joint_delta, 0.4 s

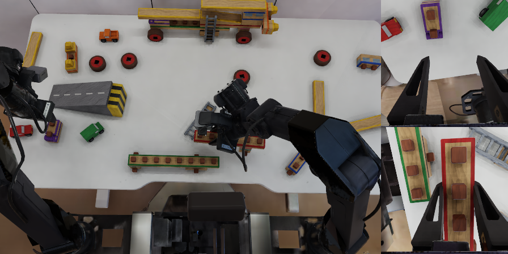R joints 41 118 -67 19 19 -38, 259 -31 97, 3 46 -89, 99 -12 -2, 31. L joints 17 111 -80 57 -2 25, 291 412 150, 2 -2 -100, -16 -99 2, 53. Camera -1 33 954, 32 0 -95, 0 -100 0

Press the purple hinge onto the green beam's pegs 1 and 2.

R529496512476512488469 L522534543426512487501
